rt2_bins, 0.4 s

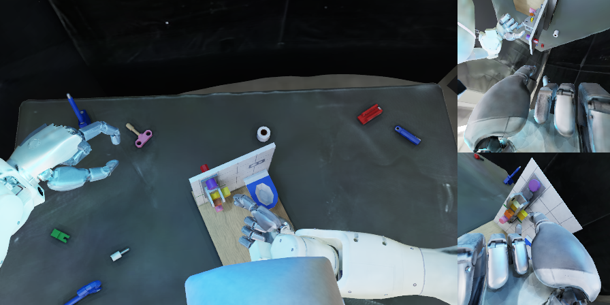R 372 20 150, 64 76 -8, 9 3 100, 28, tips -42 -77 198, -38 -111 197, -20 -77 98, -1 -80 91, 17 -86 81. L 437 244 334, 10 -72 -69, 97 -9 23, 28, tips -46 80 196, -44 115 196, -20 75 101, 1 78 94, 18 84 83. Camera 176 51 1037, 33 -2 -94, -6 -100 0

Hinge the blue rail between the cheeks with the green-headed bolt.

0 145 105 188 157 151 112 172 128 128 128 128 128 128 128 128 128 128 128 128 128 128 128 128 128 128 128 128 128 172 128 128 128 128 128 128 128 128 128 128 128 128 128 128 128
